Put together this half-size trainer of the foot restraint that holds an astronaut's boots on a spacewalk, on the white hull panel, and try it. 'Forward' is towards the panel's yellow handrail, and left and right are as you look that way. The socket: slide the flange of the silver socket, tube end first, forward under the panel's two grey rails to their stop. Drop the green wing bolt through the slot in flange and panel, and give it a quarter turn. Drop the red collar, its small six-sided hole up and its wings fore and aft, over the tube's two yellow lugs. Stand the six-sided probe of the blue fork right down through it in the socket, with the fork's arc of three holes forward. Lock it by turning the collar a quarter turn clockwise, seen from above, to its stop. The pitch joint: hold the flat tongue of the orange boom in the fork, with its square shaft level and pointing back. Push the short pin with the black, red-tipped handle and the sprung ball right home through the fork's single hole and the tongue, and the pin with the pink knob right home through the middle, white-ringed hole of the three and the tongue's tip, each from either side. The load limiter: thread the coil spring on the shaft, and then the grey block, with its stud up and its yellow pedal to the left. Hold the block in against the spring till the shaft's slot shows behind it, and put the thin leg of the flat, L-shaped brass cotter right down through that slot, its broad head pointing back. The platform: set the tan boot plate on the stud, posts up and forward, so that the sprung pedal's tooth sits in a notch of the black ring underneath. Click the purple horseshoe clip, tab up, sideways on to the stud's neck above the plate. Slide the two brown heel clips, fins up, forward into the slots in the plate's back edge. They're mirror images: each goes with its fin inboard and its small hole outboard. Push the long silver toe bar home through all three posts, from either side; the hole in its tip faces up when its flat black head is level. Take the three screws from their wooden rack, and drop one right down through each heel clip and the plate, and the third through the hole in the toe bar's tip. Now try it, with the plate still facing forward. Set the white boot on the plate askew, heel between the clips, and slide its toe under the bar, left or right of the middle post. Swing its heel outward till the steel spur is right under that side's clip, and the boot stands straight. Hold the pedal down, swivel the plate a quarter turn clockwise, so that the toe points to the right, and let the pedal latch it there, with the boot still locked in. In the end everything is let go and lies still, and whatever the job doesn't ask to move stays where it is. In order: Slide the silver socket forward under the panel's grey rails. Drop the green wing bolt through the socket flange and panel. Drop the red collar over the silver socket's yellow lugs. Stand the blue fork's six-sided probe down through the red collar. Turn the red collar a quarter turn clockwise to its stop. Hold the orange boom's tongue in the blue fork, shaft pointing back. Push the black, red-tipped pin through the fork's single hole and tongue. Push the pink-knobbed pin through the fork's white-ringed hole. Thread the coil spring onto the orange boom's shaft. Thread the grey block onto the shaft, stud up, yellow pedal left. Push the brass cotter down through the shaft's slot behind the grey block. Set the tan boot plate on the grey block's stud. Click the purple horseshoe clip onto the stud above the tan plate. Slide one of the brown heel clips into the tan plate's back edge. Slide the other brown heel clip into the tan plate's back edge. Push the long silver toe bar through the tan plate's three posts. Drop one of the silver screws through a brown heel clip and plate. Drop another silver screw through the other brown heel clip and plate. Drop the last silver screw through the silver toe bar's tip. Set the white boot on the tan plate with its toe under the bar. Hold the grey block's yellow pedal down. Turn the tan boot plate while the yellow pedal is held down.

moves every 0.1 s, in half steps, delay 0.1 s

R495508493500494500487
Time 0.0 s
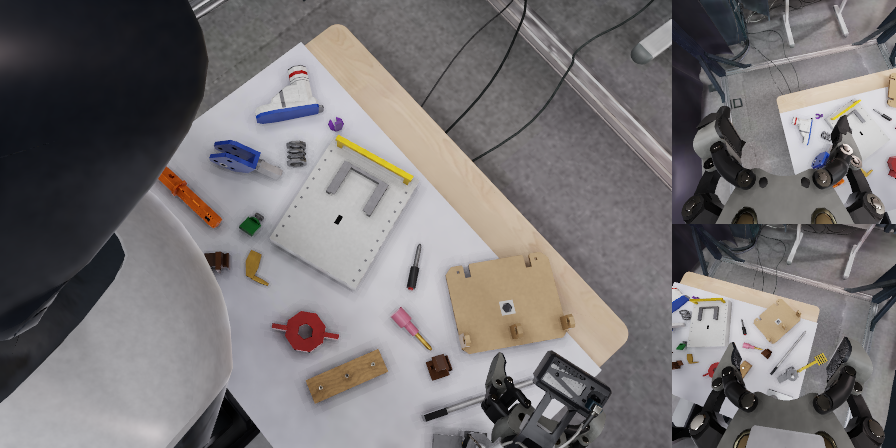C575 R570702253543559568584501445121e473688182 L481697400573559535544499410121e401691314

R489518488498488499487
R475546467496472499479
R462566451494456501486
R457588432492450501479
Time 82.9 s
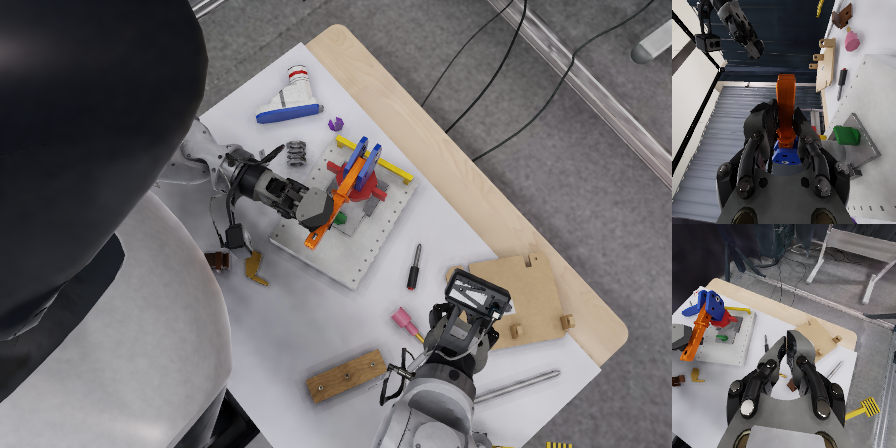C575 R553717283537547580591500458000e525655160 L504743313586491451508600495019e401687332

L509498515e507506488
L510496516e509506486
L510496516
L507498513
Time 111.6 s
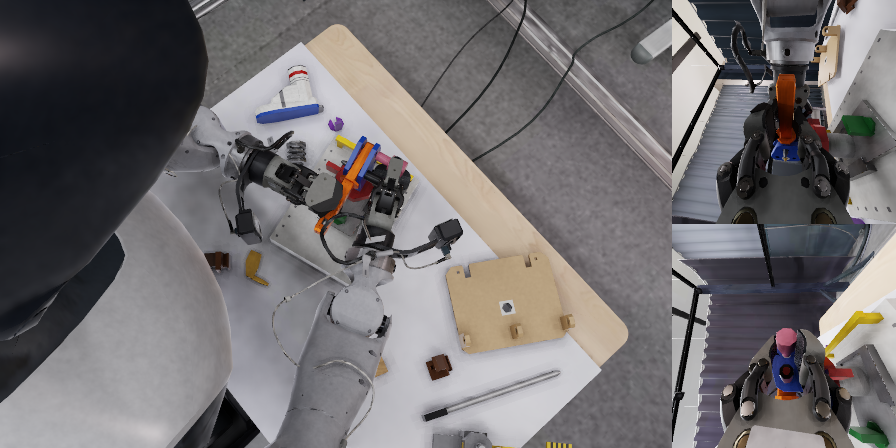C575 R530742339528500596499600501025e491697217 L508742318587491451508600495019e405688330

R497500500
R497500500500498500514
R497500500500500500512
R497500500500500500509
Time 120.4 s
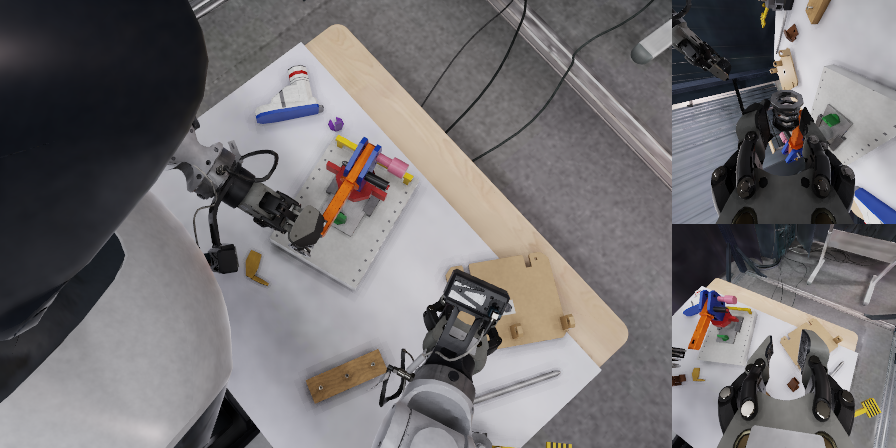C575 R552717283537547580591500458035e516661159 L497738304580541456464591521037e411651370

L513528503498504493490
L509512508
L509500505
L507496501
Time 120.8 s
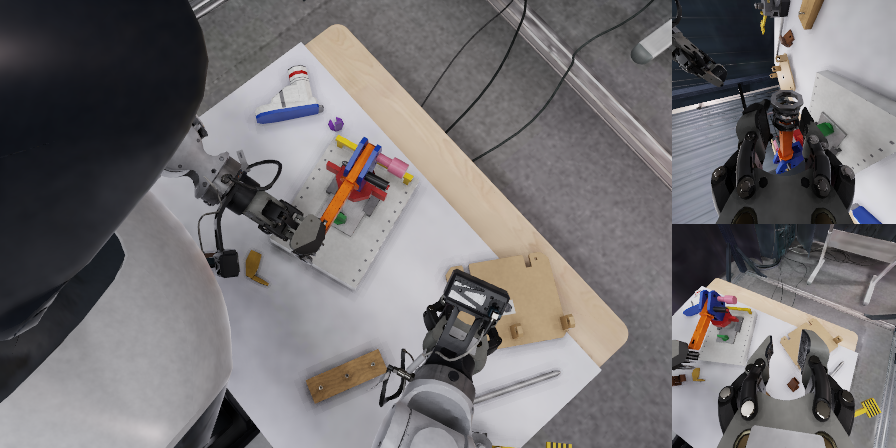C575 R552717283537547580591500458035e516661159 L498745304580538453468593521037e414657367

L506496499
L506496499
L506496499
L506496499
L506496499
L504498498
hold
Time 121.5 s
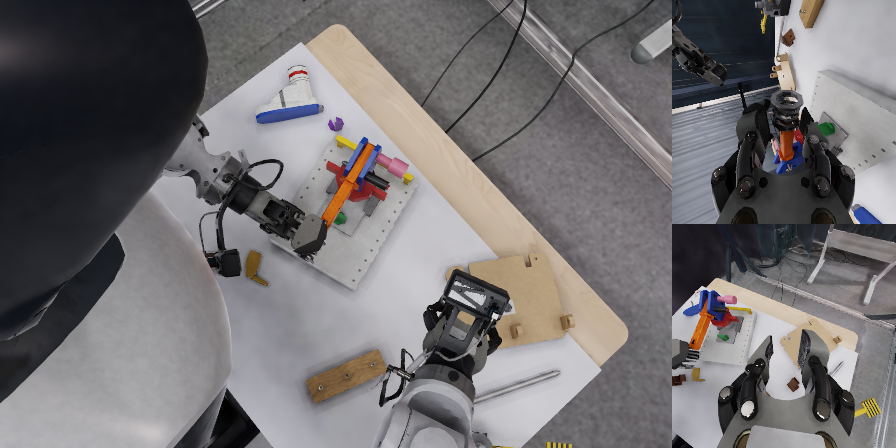C575 R552717283537547580591500458035e516661159 L499744303580537453469593520037e414657367

hold
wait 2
L503500505497498503505
L504502511495496506500
L504502511
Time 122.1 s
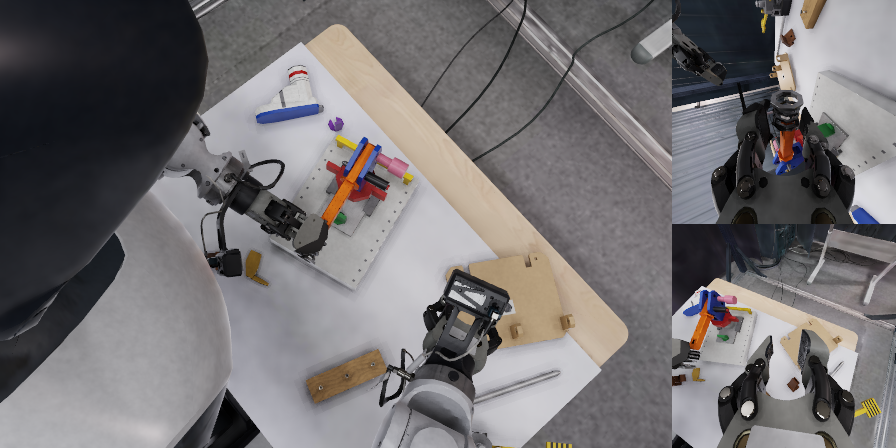C575 R552717283537547580591500458035e516661159 L500744304580538453467593518037e415657367

L504502511
L504500511
L504500511
L504500514
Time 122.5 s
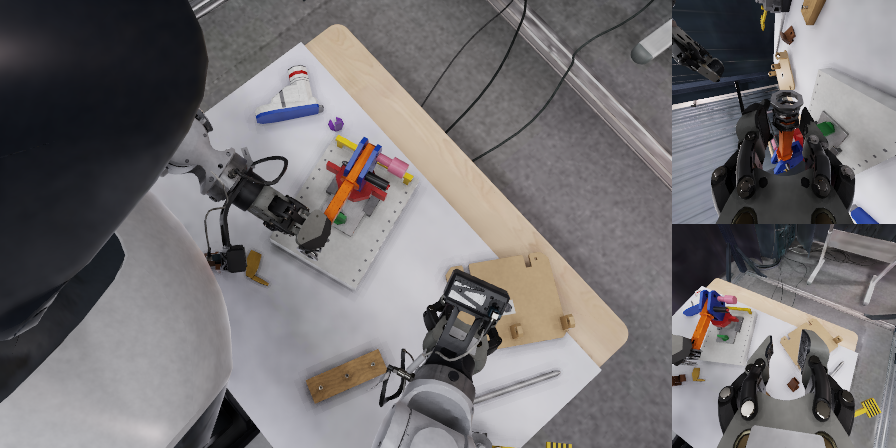C575 R552717283537547580591500458035e516661159 L500744305579538453466592518037e415656367

L506500515
L507500516
L507500516
L507498516
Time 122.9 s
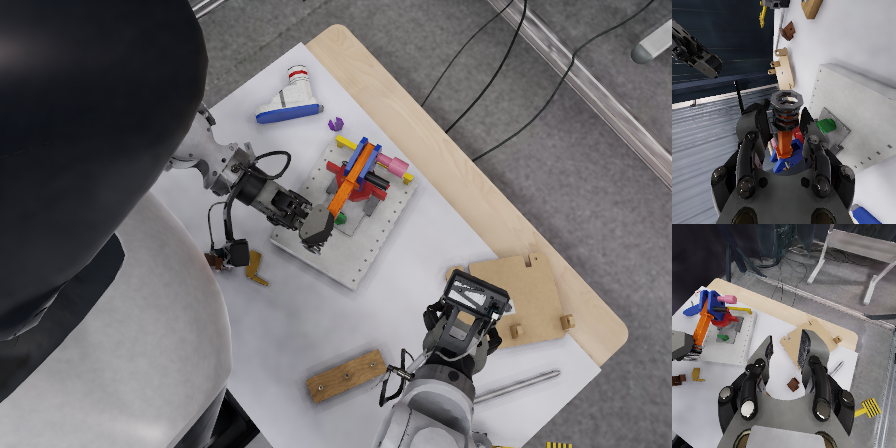C575 R552717283537547580591500458035e516661159 L502744308579538453466592518037e415656368

L507498513
L507500513
L507500516
L509498515
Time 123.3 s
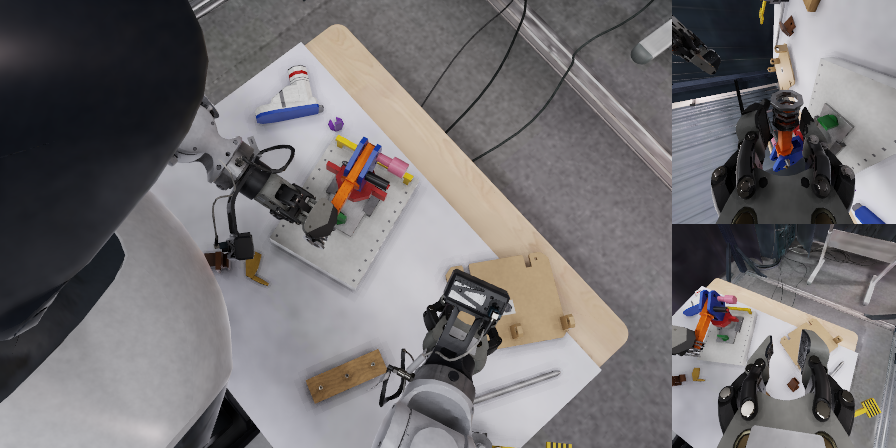C575 R552717283537547580591500458035e516661159 L503744310579539453466592518037e415655368

L507498513
L507498513
L507500513
L509500515
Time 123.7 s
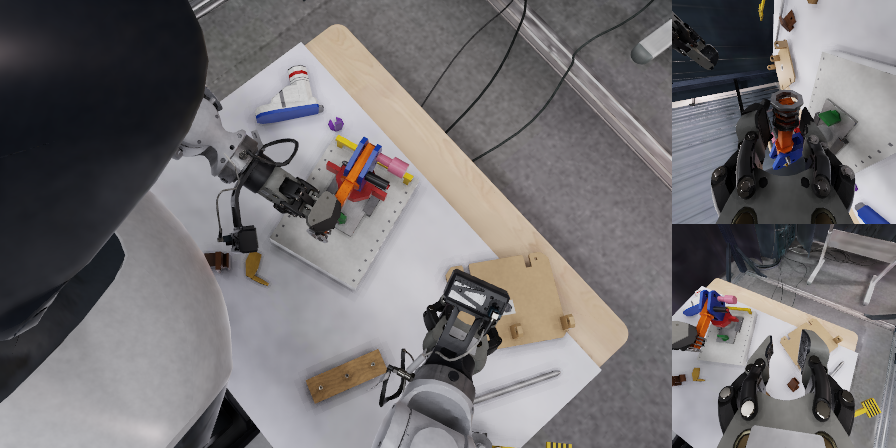C575 R552717283537547580591500458035e516661159 L504744312580539453466592518037e416655368

L508498512
L507498508
L505498509
L507500511
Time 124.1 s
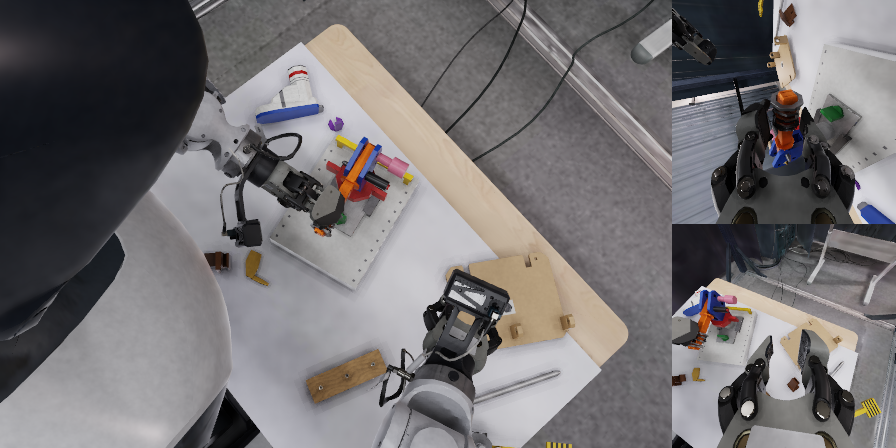C575 R552717283537547580591500458035e516661159 L505744314580539453466592518037e416655368

L510498513
L508498512
L508498512
L508500512
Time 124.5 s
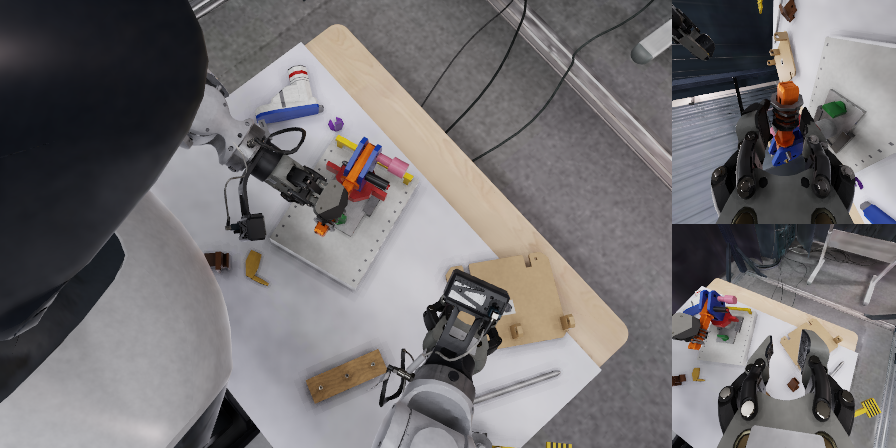C575 R552717283537547580591500458035e516661159 L507744317580539453466592518037e417654368

L508498512
L507498513
L507498513
L508500512
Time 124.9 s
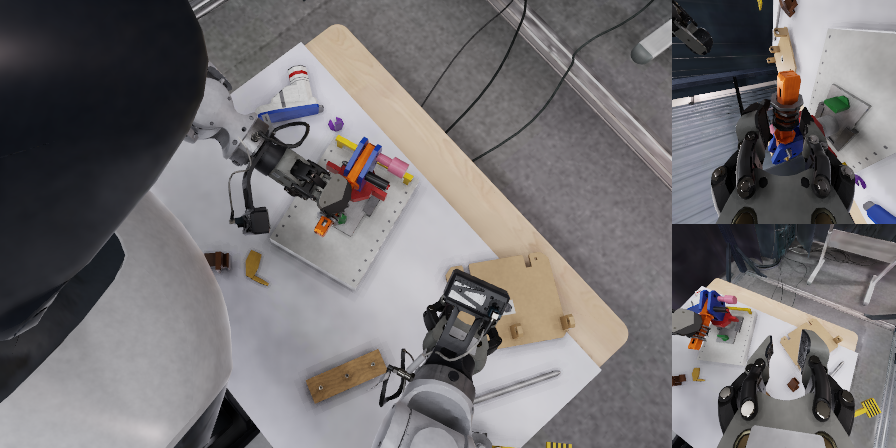C575 R552717283537547580591500458035e516661159 L508744319580539453466592518037e417654368

L508498512
L508498512
L508498512
L508498512
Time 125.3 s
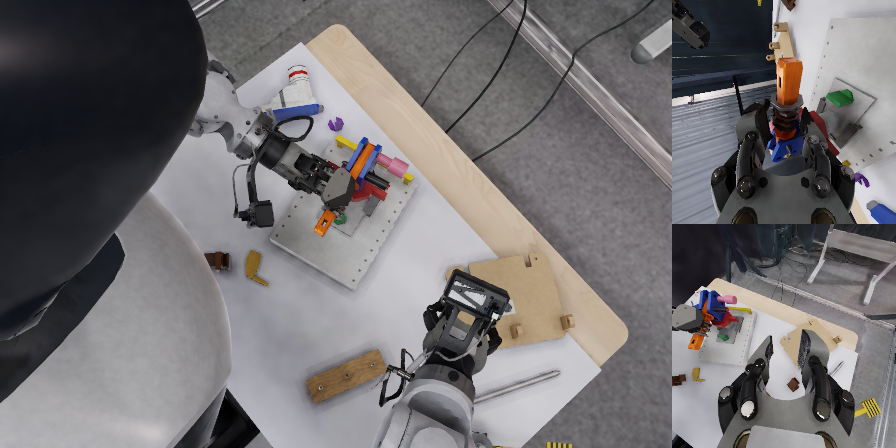C575 R552717283537547580591500458035e516661159 L510744322580539453466592518037e418654368

L505498509
L505498509
L505500509
L505500507
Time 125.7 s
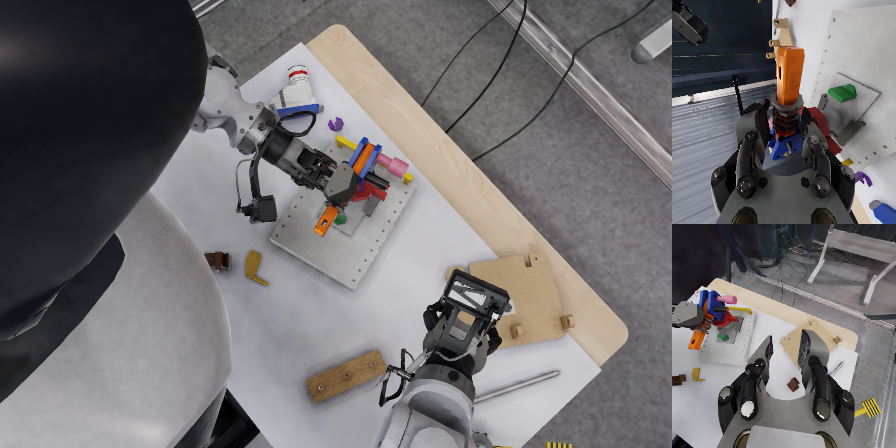C575 R552717283537547580591500458035e516661159 L511744323580539453466592518037e418654368

hold
hold
hold
L502498501500500500514
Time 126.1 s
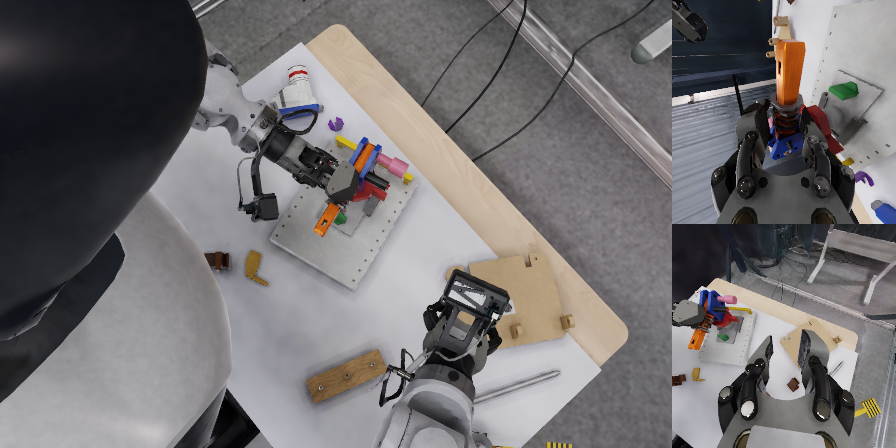C575 R552717283537547580591500458035e516661159 L511744324580539453466592518037e418654368

L502498501500500500510
L500500500500500500506
hold
hold
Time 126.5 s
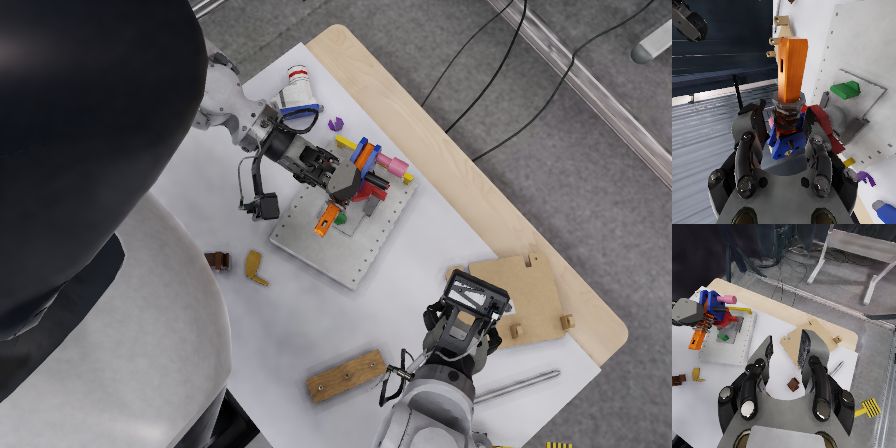C575 R552717283537547580591500458035e516661159 L511744324580538453466592518047e418654369

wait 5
L493498502
L488496506
L475488515498500499500
L466478524497500497500
L464472519481496495500
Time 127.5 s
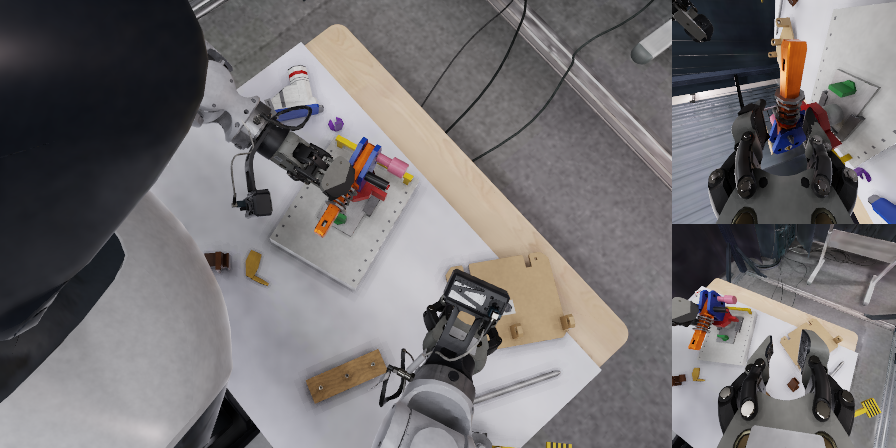C575 R552717283537547580591500458035e516661159 L508742325580537453467593516047e416653369

L466466511466494491500
L470478502448492488495
L475484495432490486495
L478496490428488488492
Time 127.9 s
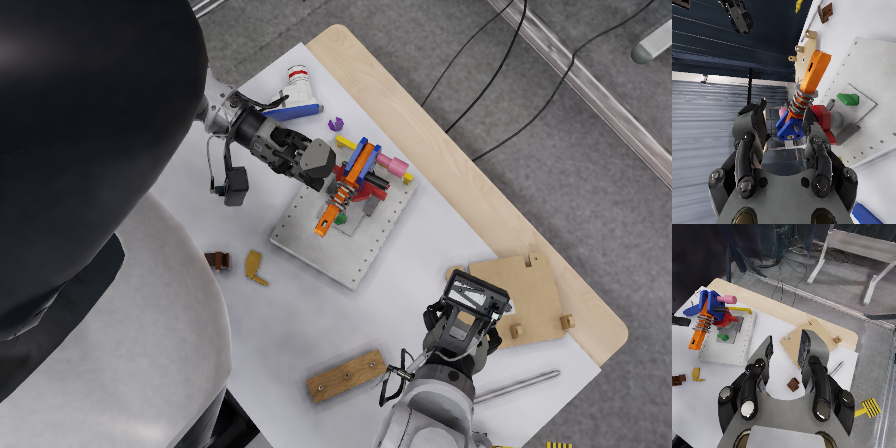C575 R552717283537547580591500458035e516661159 L502734326585509447476595478043e410659366

L477502487428488491495
L477504487425488494500
L477506487424486498500
L477508487425486504500
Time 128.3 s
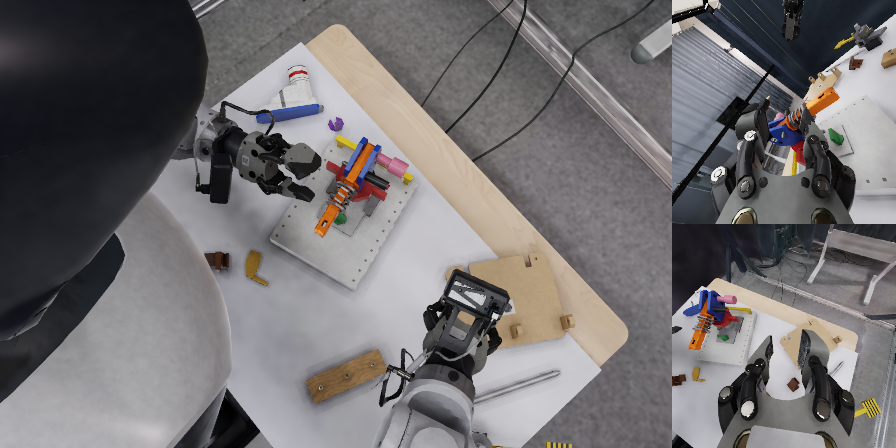C575 R552717283537547580591500458035e516661159 L498733324588481456484574435039e408673354

L479510485424488508500
L479512485425486514500
L477512484426486518500e456522459
L475514483427486523500e442508476
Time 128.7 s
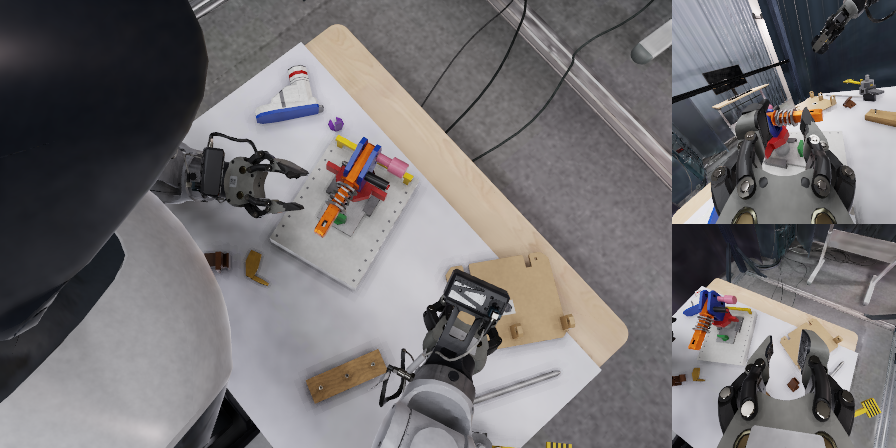C575 R552717283537547580591500458035e516661159 L494735321593469479488526404039e403682343

L475516490430486529500
L473518486434486534500
L474518484437486539500
L474518481438486545500
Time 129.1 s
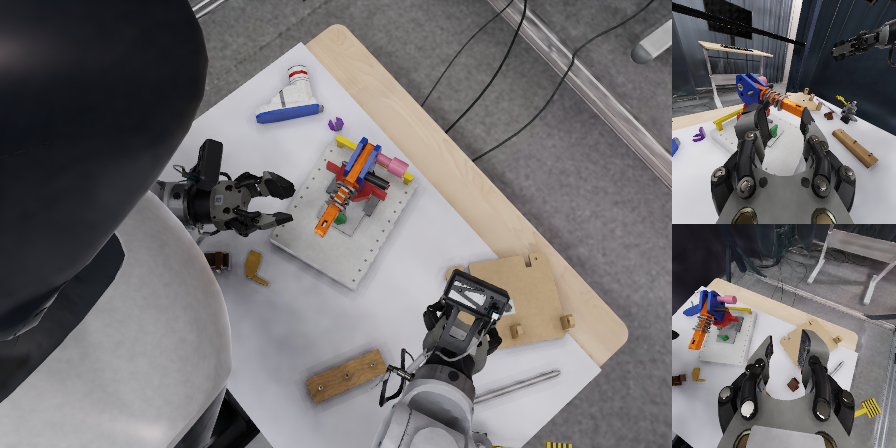C575 R552717283537547580591500458035e516661159 L489739318599487502499475403039e391680341

L473520483443486549500
L474520481449486554500
L474522481452486556500
L477520481458486558500
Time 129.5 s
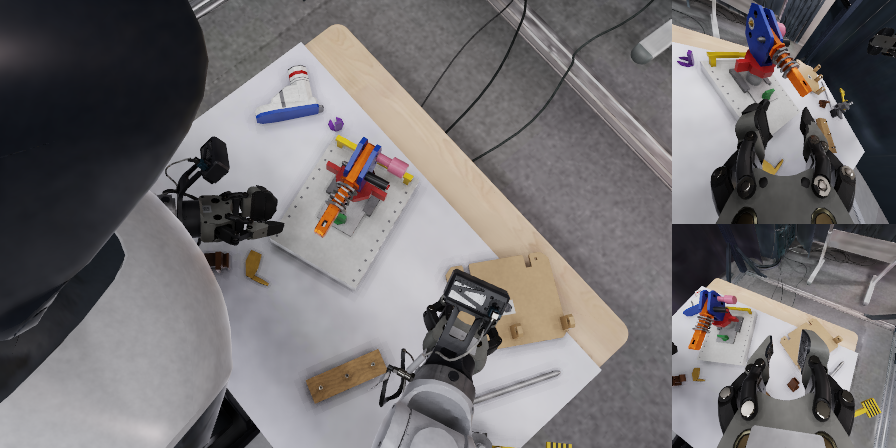C575 R552717283537547580591500458035e516661159 L483747314593535510530441425039e380672347

L477524481462486562500
L480522484467482563500
L484522485471482564500
L488526483476482565500e552526503
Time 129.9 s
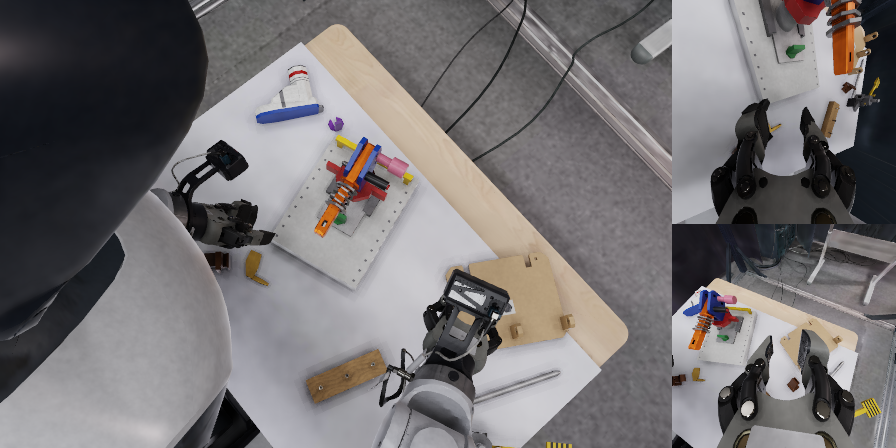C575 R552717283537547580591500458035e516661159 L476754311567574507564448443039e380670349

L493528484480480566500e572540491
L495534483485480563500
L496544486488480562500
L483562499495486560500e683474548
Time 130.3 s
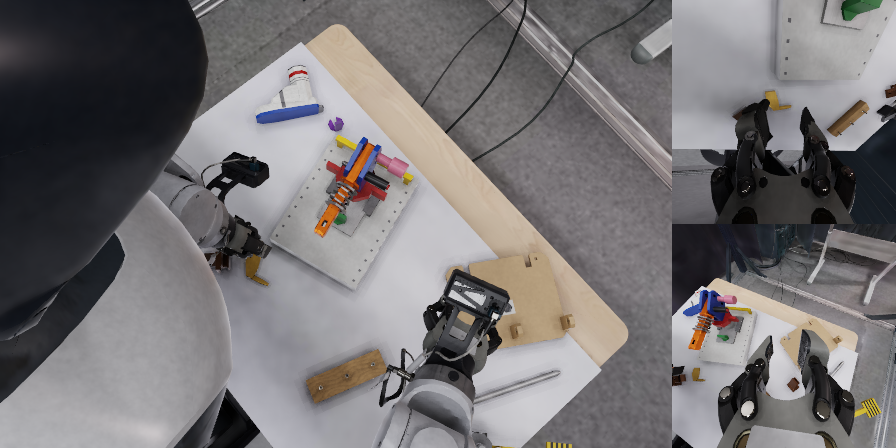C575 R552717283537547580591500458035e516661159 L473762305525597499589477461039e398674351

L485572509500488557500e663482521
L496556517505492535500e616484509
L511528519507498511500
L501512508
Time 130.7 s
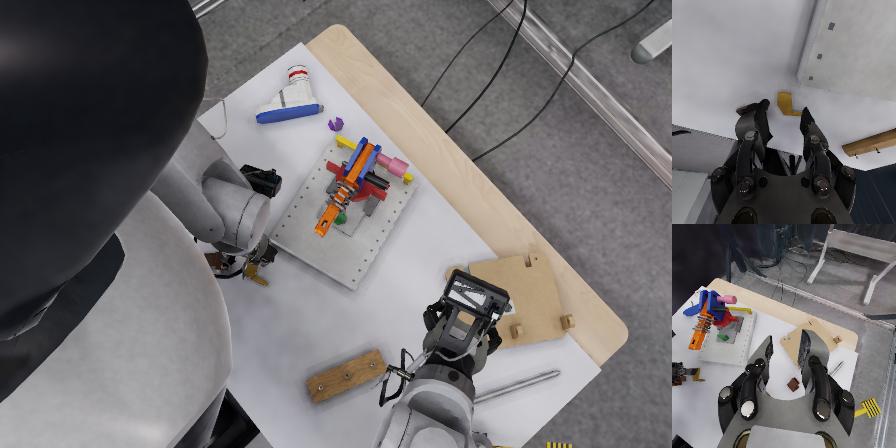C575 R552717283537547580591500458035e516661159 L471771305501600500594499467039e418672354

hold
hold
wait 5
L500504500
L500510500
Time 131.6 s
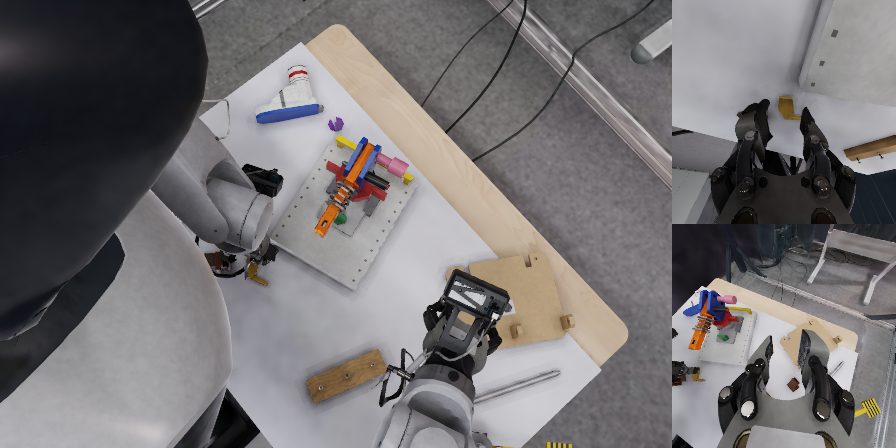C575 R552717283537547580591500458035e516661159 L470773306500600500594500466039e420672354

L500514500
L500514500e534482509
L498514499e541478510
L499512507
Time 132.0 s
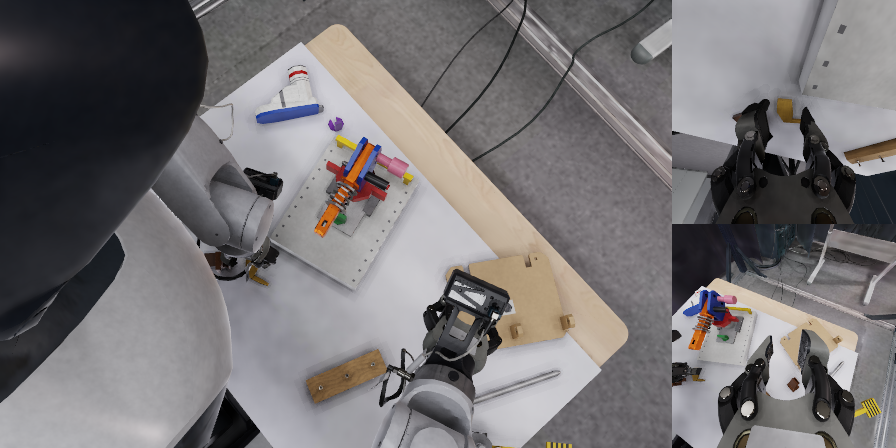C575 R552717283537547580591500458035e516661159 L471775305500600500594500467039e424670355

L497514503
L500512500501500498500e527488501
L498508499e533482504
L499504504
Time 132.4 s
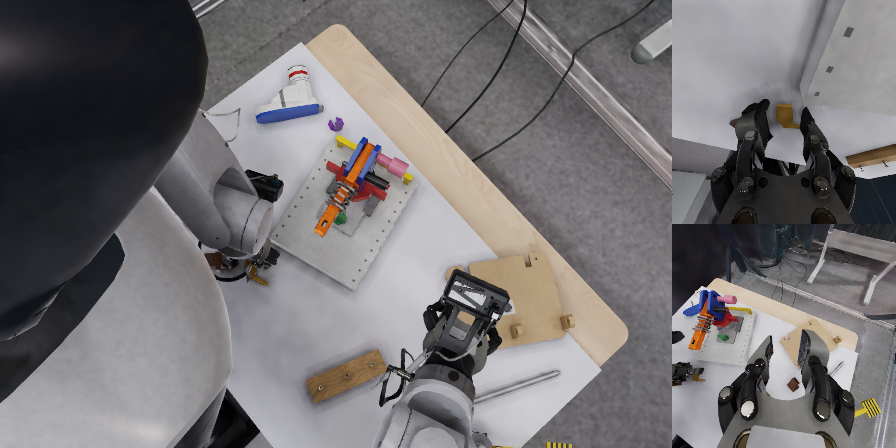C575 R552717283537547580591500458035e516661159 L471778305501600500594499467039e428668355

L499504504
hold
L500504500e523488500
L500500500
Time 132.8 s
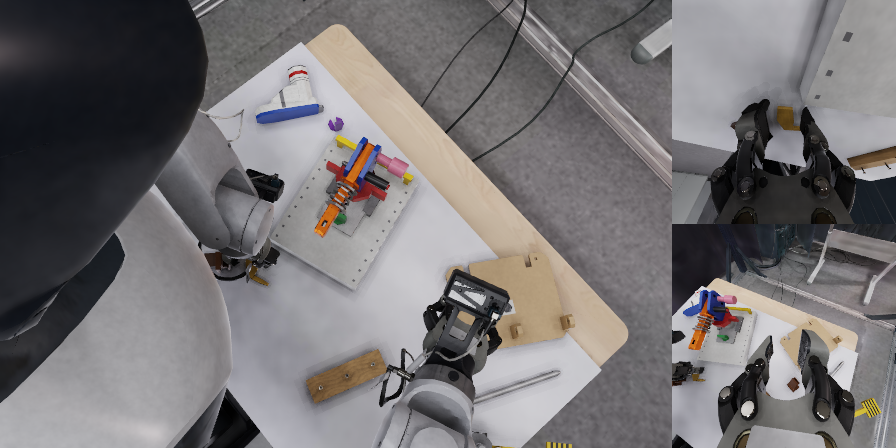C575 R552717283537547580591500458035e516661159 L471778306501600500594499467039e431667355

L500500500
hold
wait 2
Le490506500
hold
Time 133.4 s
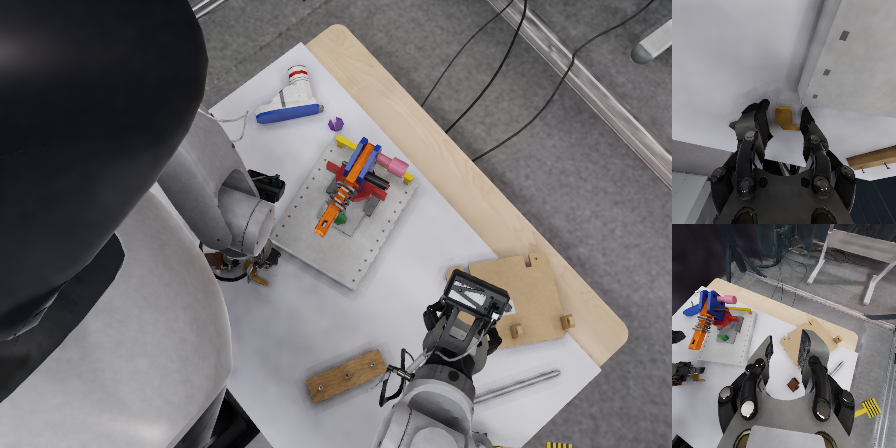C575 R552717283537547580591500458035e516661159 L471778305501600501594500466039e433666355

Le502496501
Le505494504
hold
hold
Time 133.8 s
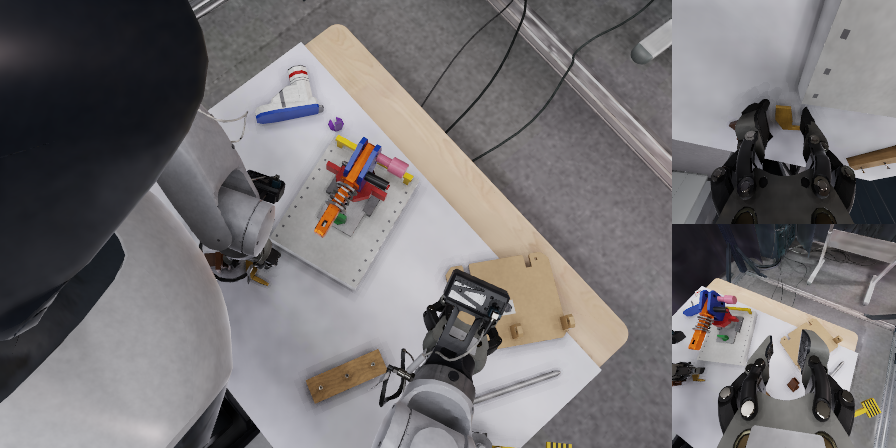C575 R552717283537547580591500458035e516661159 L471778305501600500594500467039e433666355

L499500502500500500461
L499500502500500500461
L500500500498498499475
L500498500500498500479
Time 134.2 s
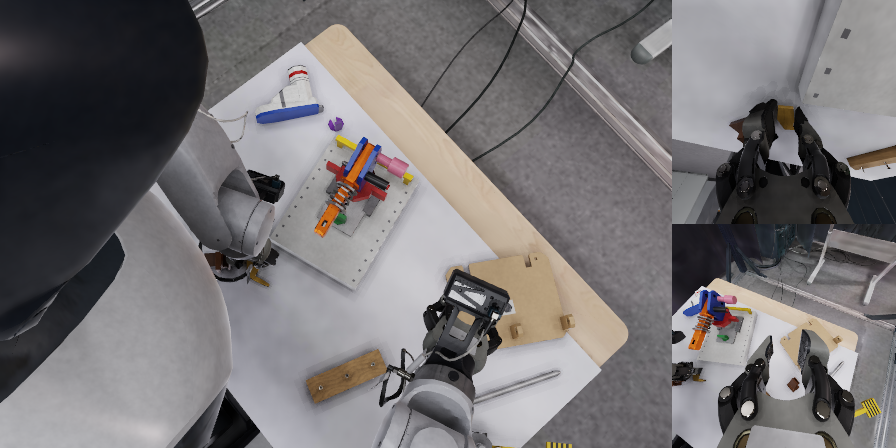C575 R552717283537547580591500458035e516661159 L471778305501600500594500467021e433666355

L499500502500500500479
L500500500500500500479
hold
hold
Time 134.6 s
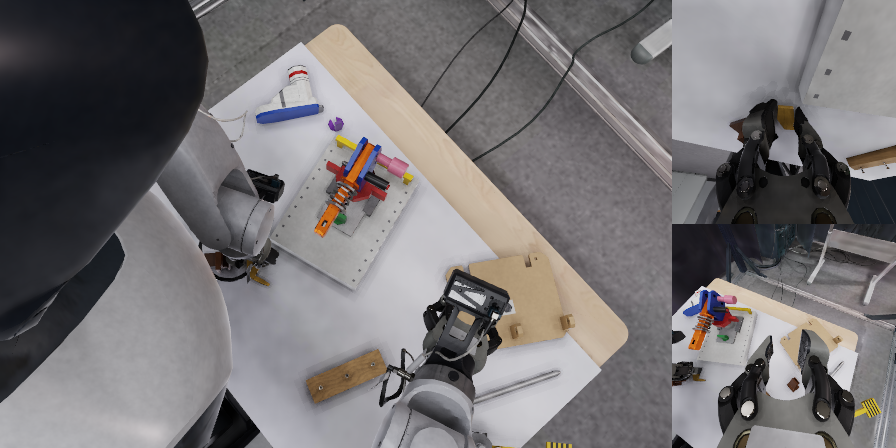C575 R552717283537547580591500458035e515662159 L471778306501600501594500467021e433666356

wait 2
R499510492499506502505 L498494499
R497518482496514505505 L498488499
R490542456493530515505 L501470506501502498490
R483564432490542522500 L503454515504504495490e510462526
R478582416486552527500 L509438540511514486490e507444539
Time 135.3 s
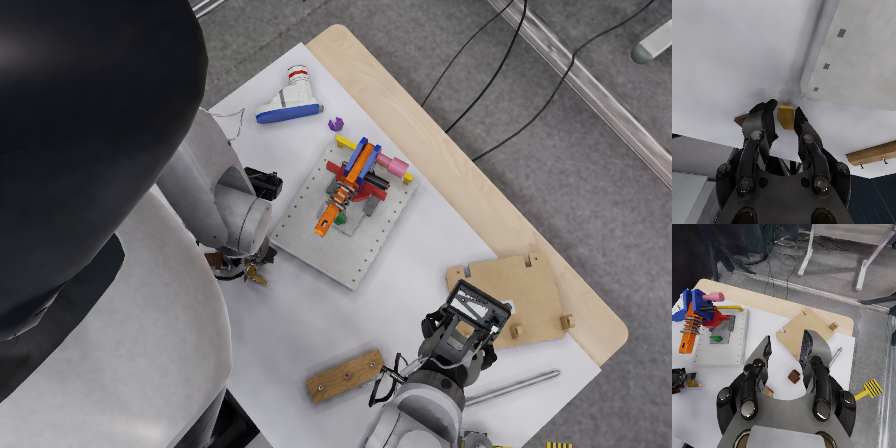C575 R553725274549554569580504440041e510664158 L471773306502600501594499466021e432662359

R478586410486558527500 L508432566520524478490
R471588409486558530500 L507428583525530472490
R472592408486560530500e397546517 L506426587527532470490
R476590409485560529500e389548529 L505424592530532470490e478418544
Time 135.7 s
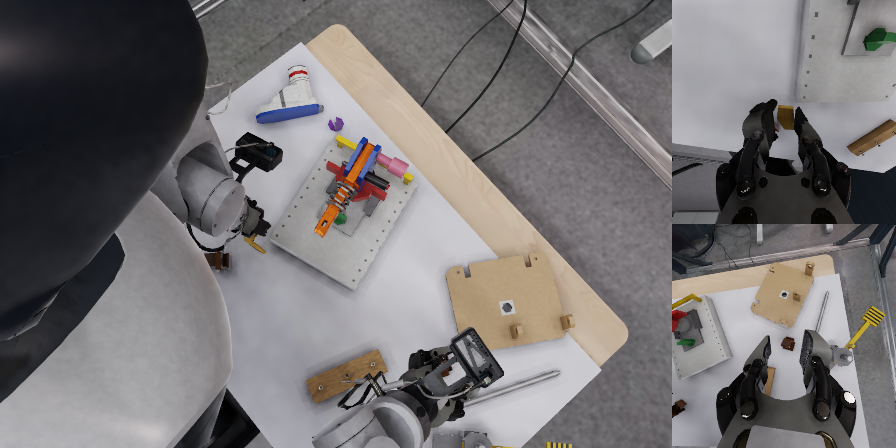C575 R549742255560570539547508412041e495670159 L473758322523596516584489446021e429649367

R477588407486562530500 L504424593530532470490e480414538
R479584411489560527500 L506424595530534470490
R482584414487558526500e418540557 L504426596530532470490
R492574434489544520500e431538560 L503426595531532471490
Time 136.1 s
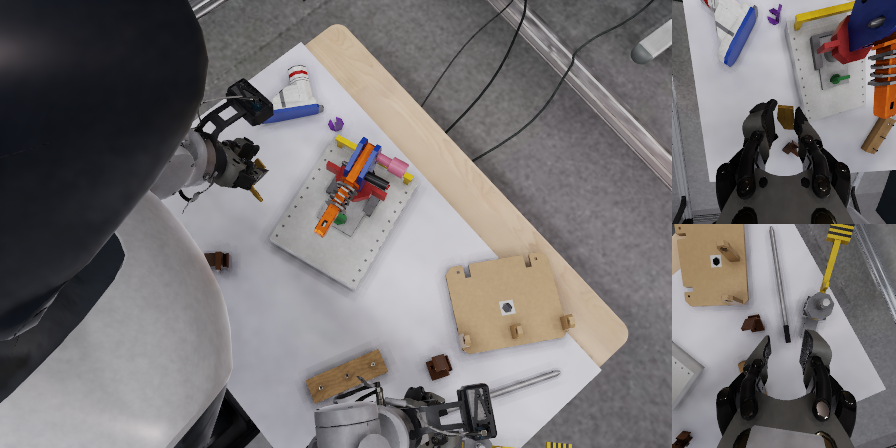C575 R546757238556582509510504401041e480678165 L475745338547585526567485427021e423635374

R500562456494534513500 L502426597531532471490
R503540477499518507500 L502424597531532468490
R505522494500506503500 L500424598532530470490
R504508498e470510527 L500432592530528473490
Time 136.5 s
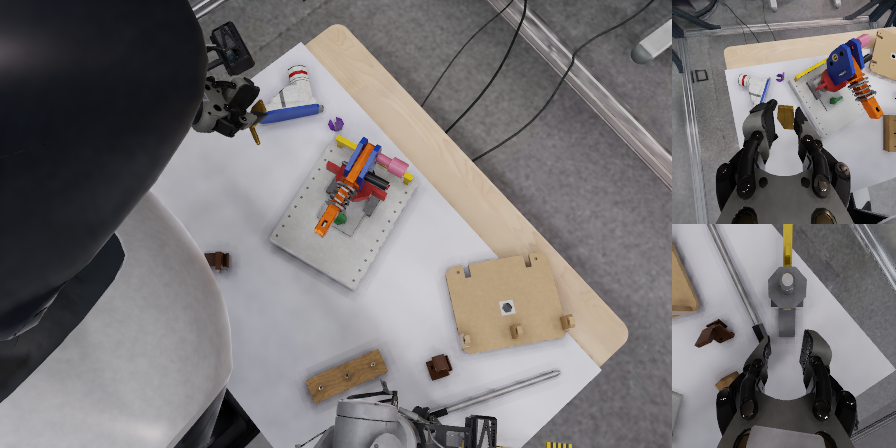C575 R546768230550587496491500400041e471683174 L477727359574562527541491409021e414620377

Re463508529 L503436585526526475490
R493506499 L501458562518518484490
R496504499 L500476541512510492490
R497502497e481502513 L499488517505504497490
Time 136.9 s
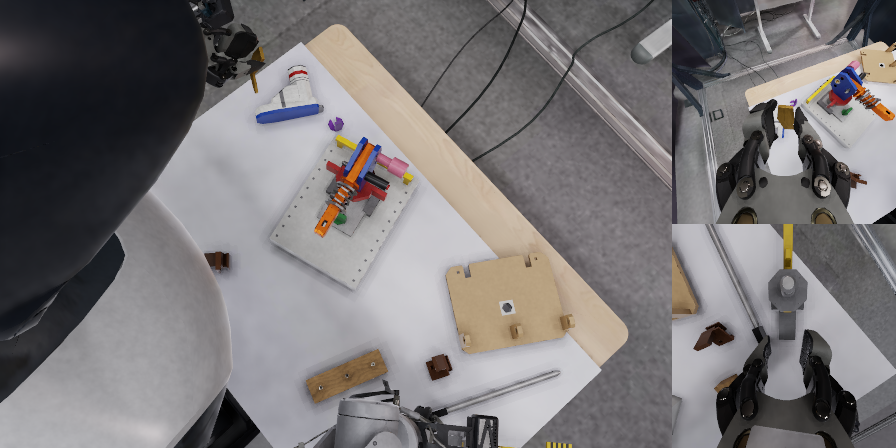C575 R546768230550586496491500400041e468684177 L477718370584549523528498404021e411612377

Re481502513 L499494507
R496502499
hold
hold
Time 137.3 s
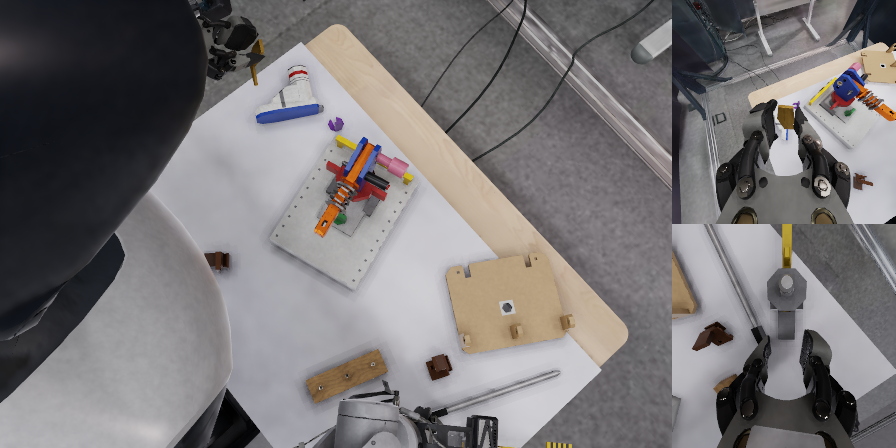C575 R546768230550586495491500400041e466684179 L477717372585548523527499404021e411611377

hold
R503508500
R507514498
R515528497
R524538496e486518546
R521532496e481518549
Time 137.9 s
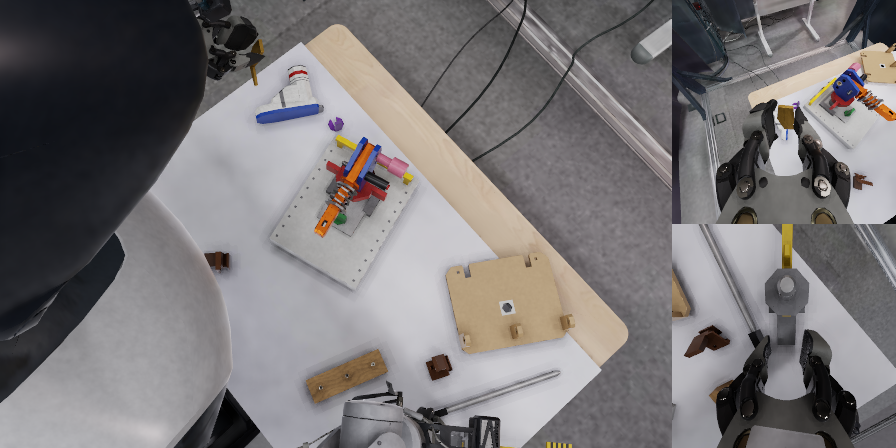C575 R550773230551586496492500400041e466686181 L477717372585547523527499404021e410611377

R507526498
R503512500502502501460
R501504498500502500460
R501500498500500500473
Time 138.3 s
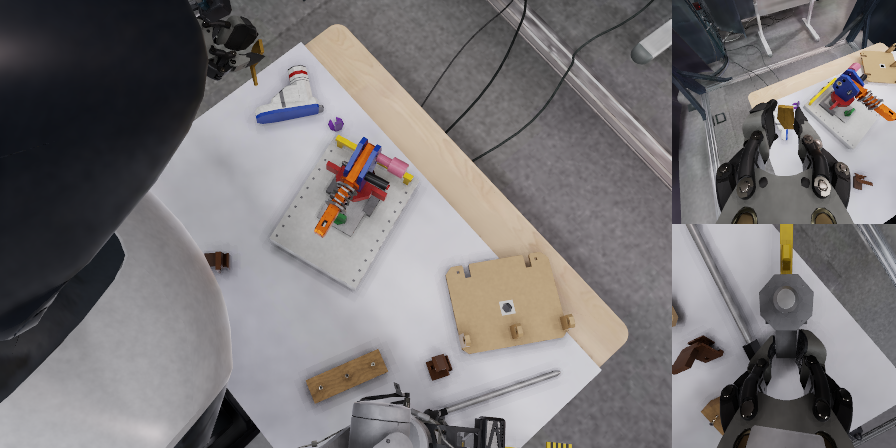C575 R550776229550587496491500400028e464688186 L477717372585547523527499404021e410611377

R500500500500500500473
R500500500500500500473
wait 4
R500494500
R500488500
R500464503498496499490
R497444507498490499490e479488491
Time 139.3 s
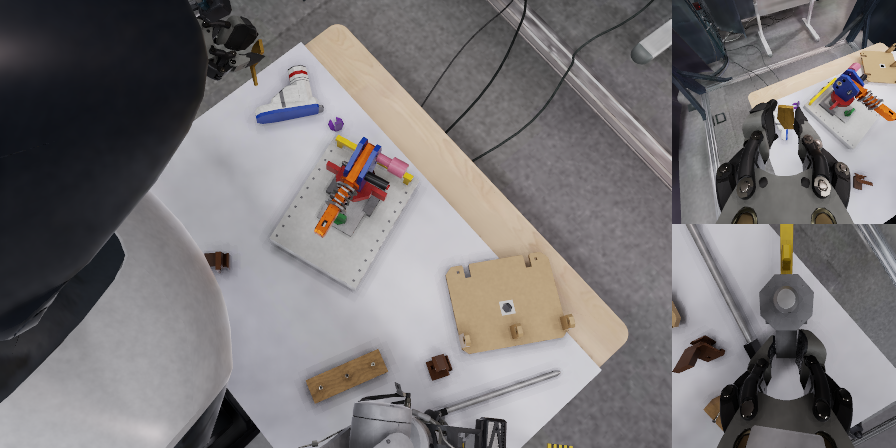C575 R550774229549587495490500400028e464687185 L477717372585547523527499404021e410611377

R487432526501470498490e477478474
R473432537502458501490
R464436545498444499490
R462442554500436497490
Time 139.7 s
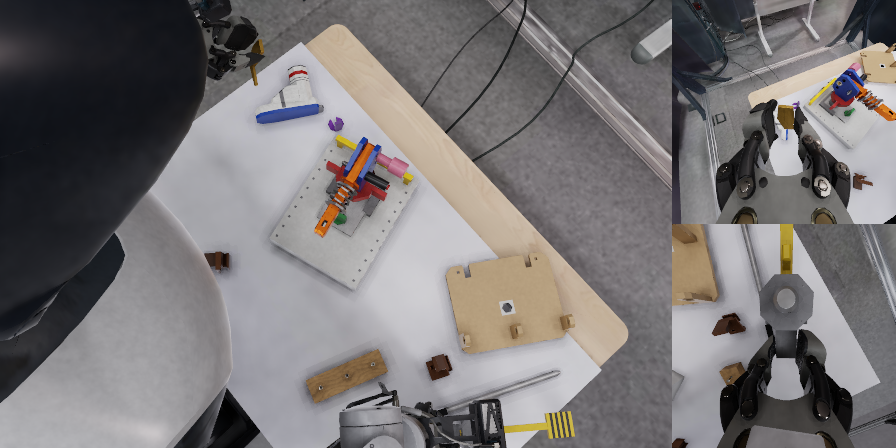C575 R547761235549587507514500401028e463683178 L477717372585547523527499404021e410611377

R456452554498432499490
R458454556497430497490
R456458557497428497490
R455462559498428499490
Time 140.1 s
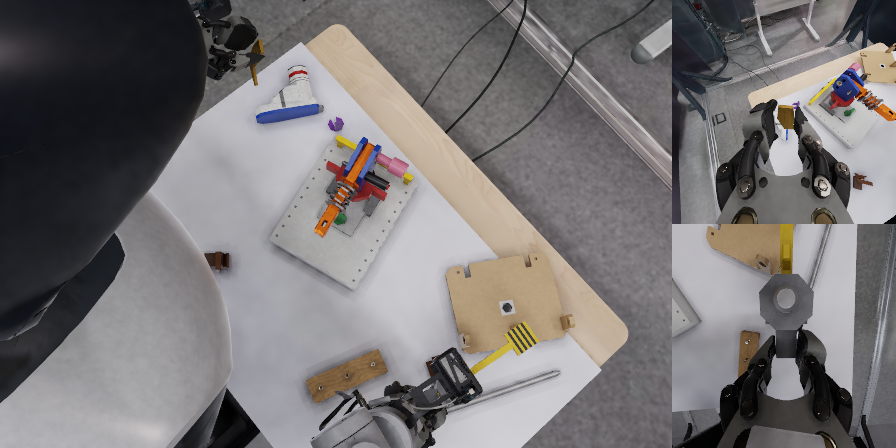C575 R538751247540587529559499419028e471676166 L477717372585547523527499404021e410611377

R455466559498428499490e564488475
R457466560498428499490e570494487
R458470561500428497490
R460472563500426497490
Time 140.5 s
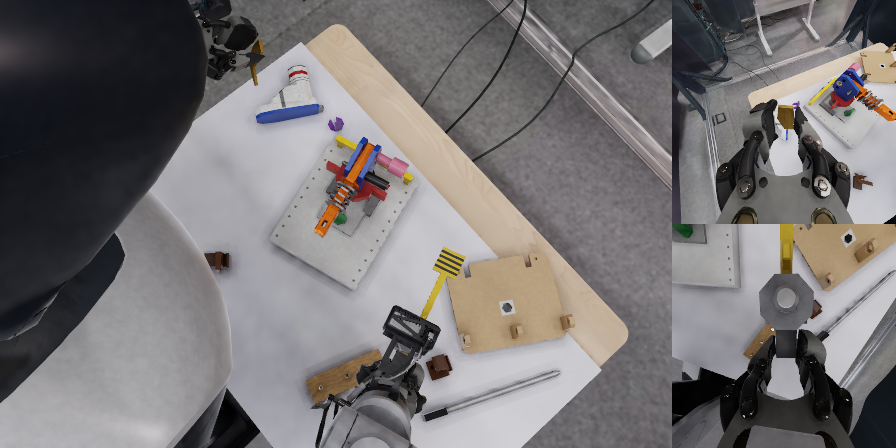C575 R526744261517587546594499467028e487674162 L477717372585547523527499404021e410611377

R460478563500426497490
R462480562500428497490
R460486563498428496490
R463488565500426497490
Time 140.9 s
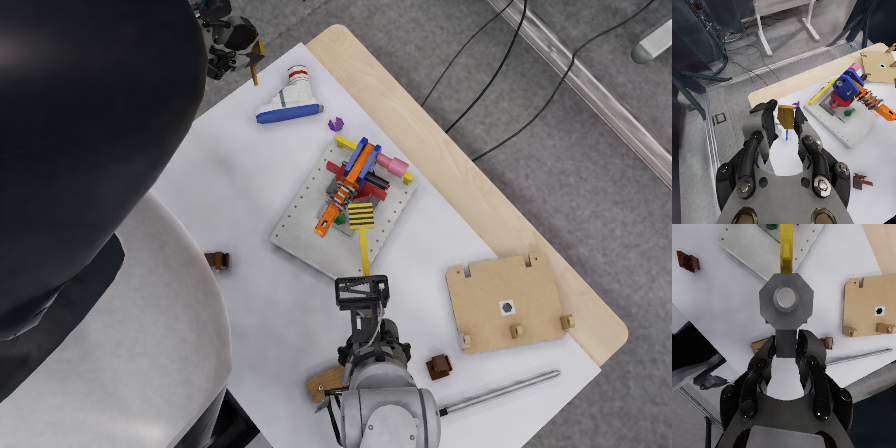C575 R516741274491588547598499521028e503678168 L477717372585547523527499404021e410611377

R462494567501426498490
R465498569503428497490
R461508571501430498490
R462514569501432498490
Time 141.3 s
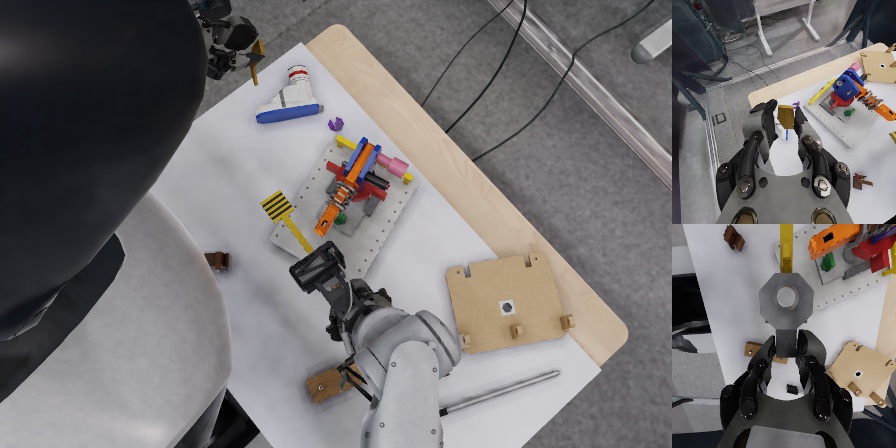C575 R506742285468588535573499569028e516683184 L477717372585547523527499404021e410611377

R477518564501448498490e564500598
R491520559500466500490e584474584
R508514538500482497490
R516506521500494497490
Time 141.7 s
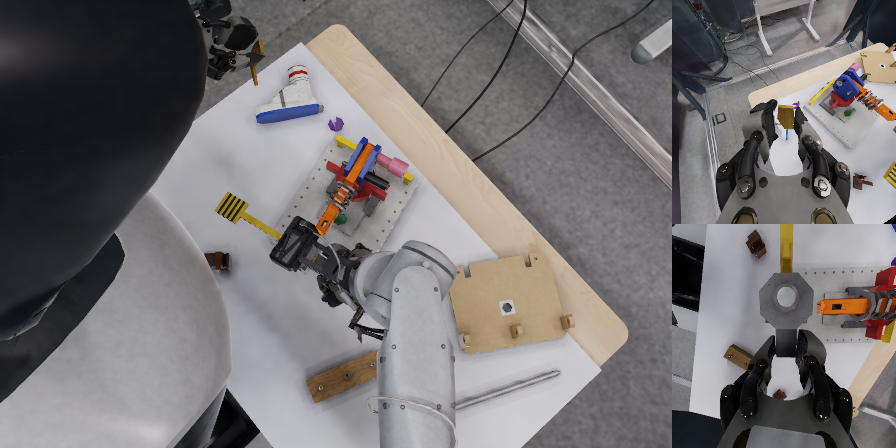C575 R504745296460588525551498586028e526683200 L477717372585547523527499404021e410611377

R504498511e520488514
R496498505e518488507
hold
hold
